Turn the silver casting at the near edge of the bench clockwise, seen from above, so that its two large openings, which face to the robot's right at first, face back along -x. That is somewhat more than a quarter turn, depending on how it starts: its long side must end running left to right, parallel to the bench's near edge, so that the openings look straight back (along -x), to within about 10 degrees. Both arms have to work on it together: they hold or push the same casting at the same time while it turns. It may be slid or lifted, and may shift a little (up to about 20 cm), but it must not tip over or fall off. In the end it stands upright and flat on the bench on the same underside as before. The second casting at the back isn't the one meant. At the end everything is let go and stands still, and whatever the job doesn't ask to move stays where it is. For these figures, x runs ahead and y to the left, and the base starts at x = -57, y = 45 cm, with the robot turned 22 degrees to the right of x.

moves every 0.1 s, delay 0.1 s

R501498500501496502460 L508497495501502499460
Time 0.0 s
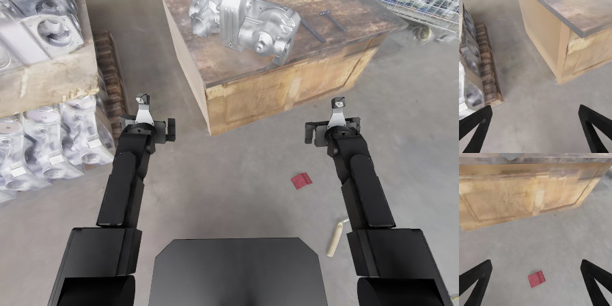C561 R574633351508555583599484500092e581606234 L441630354494554584599513498093e432607236

R502495499503491504460 L516495488501503497460
R510491498504488503460 L525490481502505495460
R518491496505487503460 L531490477503507495460
R517495495503492501460 L527493483502505496460
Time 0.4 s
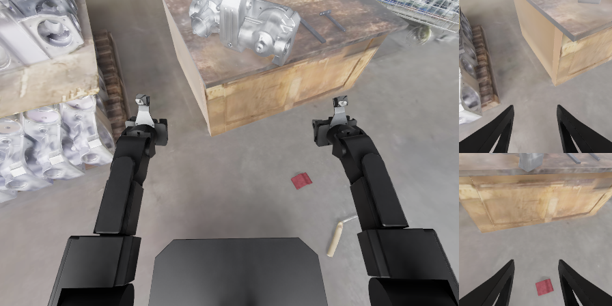C561 R573629352490549587598491516033e586604233 L446626349500551586599510494033e432607232

R514498494501492502467 L528492484502505495468
R506497494503487505487 L532488482503506494487
R513499495502492501500 L526492483502505496500
R517500496501492501500 L528493482501505495500
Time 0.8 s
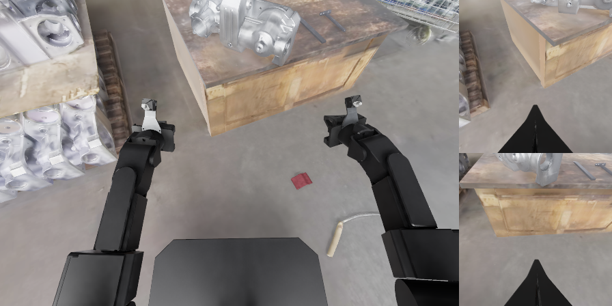C561 R575626351474543586595495531000e596599233 L455622343509548587599505487000e434608226

R508495497503487505500 L531489482502506494500
R513498498501491502500 L527491484502505495500
R515495501502492502500 L527492482502505495500
R506491499505487505500 L529490481502505495500
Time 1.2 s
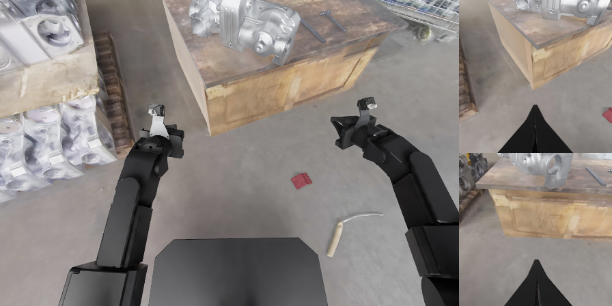C561 R576624349456536582588499547000e604595234 L464618338517545588598500481000e436608221

R510496500502491502500 L527492483502505495500
R515496500501491502500 L529491483502505495500
R507492499504487505500 L529489481502506495500
R511496501502492502500 L526491483502505495500
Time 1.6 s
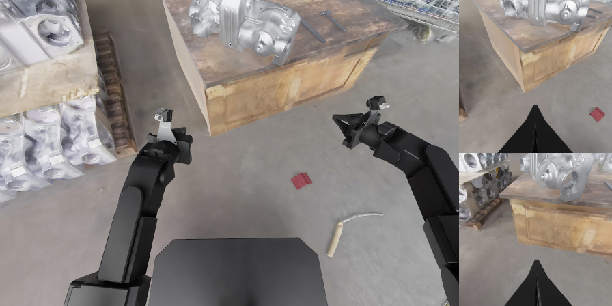C561 R576621348442529576580502560000e609590238 L472614332525541588597497474000e438608217

R514497501502492502500 L526491482502505495500
R508494497504487504500 L529489480502505495500
R511498501501492501500 L526491483502505495500
R515496502501492501500 L527490483502505494500
